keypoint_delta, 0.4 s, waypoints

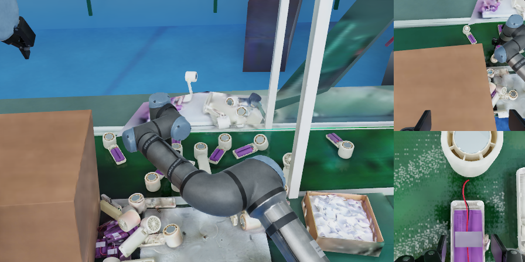R -131 1085 1217, -1 100 1, 92 1 -40, 56. L -390 387 773, 0 89 46, 100 0 0, 88. Camera 1120, 0 60 80, 100 0 0

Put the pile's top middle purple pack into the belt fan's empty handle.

R501492500494500502502501499
